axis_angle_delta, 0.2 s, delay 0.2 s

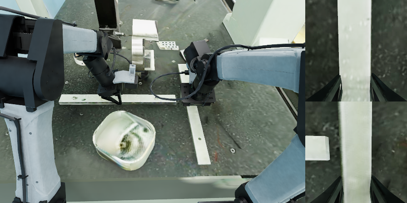R 338 -145 55, 32 0 -95, 1 -100 0, 38. L 387 108 26, -3 -34 -94, -100 2 3, 40. Camera -66 21 553, 63 -5 -77, -3 -100 4

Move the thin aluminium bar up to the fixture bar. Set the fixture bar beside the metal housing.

right position: -0.3 0.3 -1.1; rotation: -0.08 0.33 0.94 0.2; gripper: 0.0
left position: 0.0 0.0 -0.7; rotation: 0.79 -0.55 0.27 0.5; gripper: 0.0
